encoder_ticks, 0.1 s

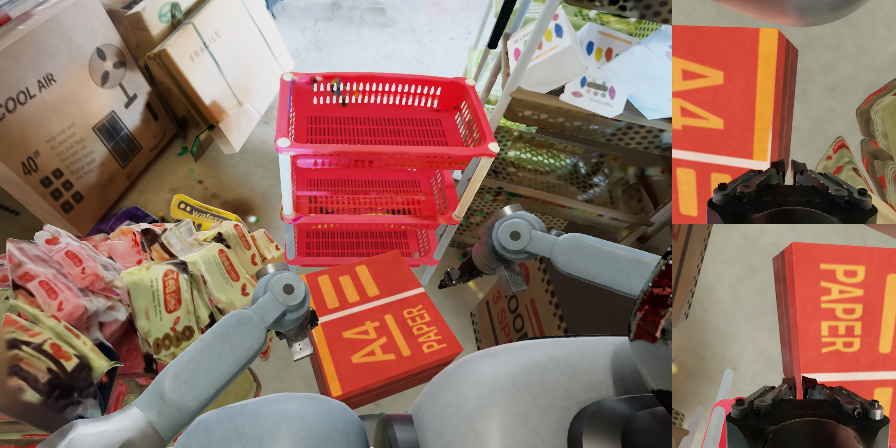R joints -11 46 -49 91 -75 46 -34, 442 -139 334, 14 22 -97, -33 93 16, 8. L joints 54 -42 8 -109 67 -28 64, 334 211 326, 18 -10 -98, -30 94 -16, 8. Camera -2 201 1227, 58 -7 -81, -4 -100 6
1922,2567,1486,3081,1190,2569,1667,8,2667,1565,2135,812,2808,1727,2777,8

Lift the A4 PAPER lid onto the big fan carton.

1960,2589,1435,3055,1182,2574,1679,0,2634,1566,2176,821,2809,1732,2786,0
